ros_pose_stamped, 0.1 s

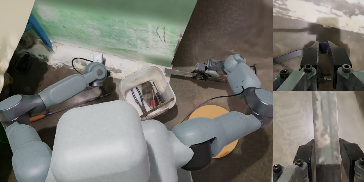R 361 -447 63, 17 46 -87, 94 -35 0, 28. L 444 42 126, 27 -3 -96, -19 -98 -2, 10. Camera 20 -57 1451, 22 -4 -97, -19 -98 0
right_pose: {position: {x: 0.3611, y: -0.4472, z: 0.0629}, orientation: {x: -0.796, y: -0.550, z: -0.209, w: 0.145}}
right_gripper: {position: 0.0278}
left_pose: {position: {x: 0.4438, y: 0.0424, z: 0.1260}, orientation: {x: 0.986, y: -0.096, z: 0.138, w: 0.004}}
left_gripper: {position: 0.0103}

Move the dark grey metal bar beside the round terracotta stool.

right_pose: {position: {x: 0.3617, y: -0.4443, z: 0.0639}, orientation: {x: -0.794, y: -0.550, z: -0.212, w: 0.147}}
right_gripper: {position: 0.0000}
left_pose: {position: {x: 0.4435, y: 0.0341, z: 0.1461}, orientation: {x: 0.987, y: -0.088, z: 0.134, w: 0.004}}
left_gripper: {position: 0.0035}
